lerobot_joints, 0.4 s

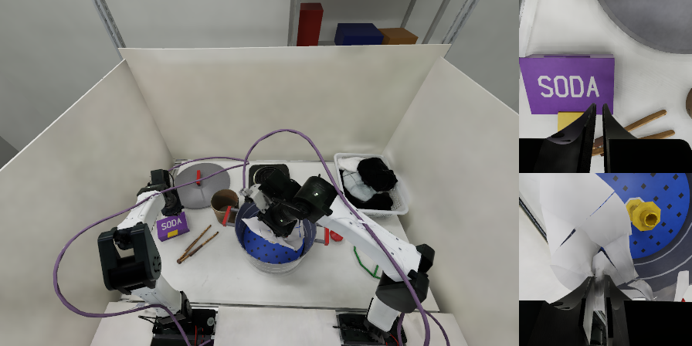R joints 55 103 118 -79 -3 -5, 210 5 275, 20 38 -90, 88 -48 -1, 10. L joints 15 98 72 -36 -4 -8, 367 415 105, 41 19 -89, 42 -91 0, 5. Camera -75 35 873, 65 4 -76, 3 -100 -2
{"right_j1.pos": 55.3, "right_j2.pos": 103.3, "right_j3.pos": 118.0, "right_j4.pos": -79.4, "right_j5.pos": -2.6, "right_j6.pos": -5.1, "right_grip.pos": 11, "left_j1.pos": 14.9, "left_j2.pos": 98.3, "left_j3.pos": 71.6, "left_j4.pos": -36.4, "left_j5.pos": -4.4, "left_j6.pos": -8.4, "left_grip.pos": 6}

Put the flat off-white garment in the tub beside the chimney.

{"right_j1.pos": 55.3, "right_j2.pos": 97.2, "right_j3.pos": 99.0, "right_j4.pos": -64.6, "right_j5.pos": -2.5, "right_j6.pos": -5.2, "right_grip.pos": 0, "left_j1.pos": 14.9, "left_j2.pos": 98.3, "left_j3.pos": 71.6, "left_j4.pos": -36.4, "left_j5.pos": -4.4, "left_j6.pos": -8.4, "left_grip.pos": 6}
